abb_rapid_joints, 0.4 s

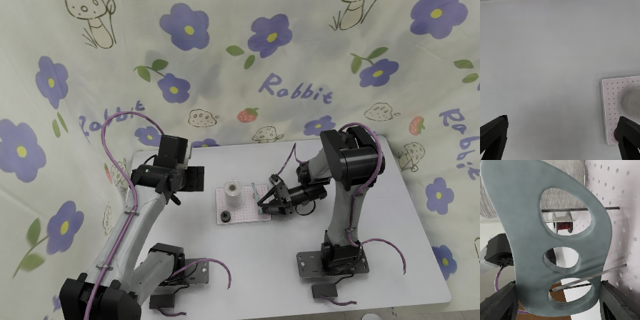R joints 6 115 36 -29 -77 -17, 180 -46 56, -18 96 -22, -1 -22 -97, 57. L joints -14 56 47 -53 -6 -8, 235 187 180, 48 -3 -88, -8 -100 -2, 82. Camera -149 37 898, 52 -2 -86, -6 -100 -1
T_ROB_R: MoveAbsJ [6.0,115.2,35.5,-29.4,-76.6,-17.0], vmax, fine, tool0;
T_ROB_R: g_MoveTo 56.6;
T_ROB_L: MoveAbsJ [-14.3,55.8,46.7,-52.5,-5.6,-7.9], vmax, fine, tool0;
T_ROB_L: g_MoveTo 81.7;

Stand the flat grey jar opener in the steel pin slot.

T_ROB_R: MoveAbsJ [5.9,116.6,35.3,-28.6,-76.3,-16.9], vmax, fine, tool0;
T_ROB_R: g_MoveTo 54.1;
T_ROB_L: g_MoveTo 82.0;
